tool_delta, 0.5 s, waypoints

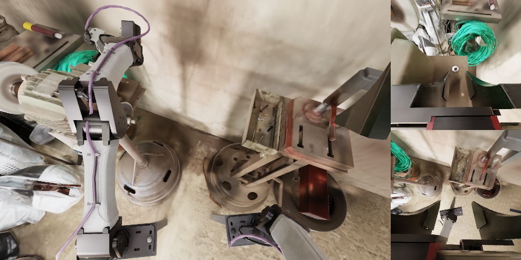R 287 197 127, 8 71 70, 99 1 -12, 87. L -339 458 506, -89 38 24, 24 -4 97, 41. Camera 1552, 3 88 47, 100 -4 0

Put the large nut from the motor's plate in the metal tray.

R500500500500500500500 L458494542503500506501
